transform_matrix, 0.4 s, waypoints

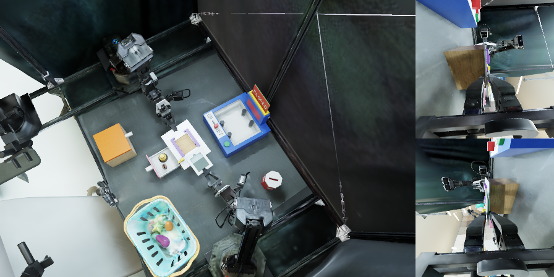R 67 -116 104, -9 100 -3, 0 -3 -100, 5. L 47 94 94, 10 -100 0, 0 0 100, 4. Camera -33 -301 1193, 15 26 -95, 86 -50 0
right matrix: 0.996 0.000 -0.088 0.067 0.088 -0.032 0.996 -0.116 -0.003 -0.999 -0.032 0.104; gripper: 0.005
left matrix: 0.995 0.000 0.100 0.047 0.100 0.002 -0.995 0.094 -0.001 1.000 0.002 0.094; gripper: 0.004

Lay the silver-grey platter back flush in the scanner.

right matrix: 0.997 0.005 -0.079 0.066 0.079 -0.024 0.997 -0.113 0.003 -1.000 -0.024 0.103; gripper: 0.000
left matrix: 0.995 0.000 0.100 0.047 0.100 0.001 -0.995 0.094 0.000 1.000 0.001 0.094; gripper: 0.000
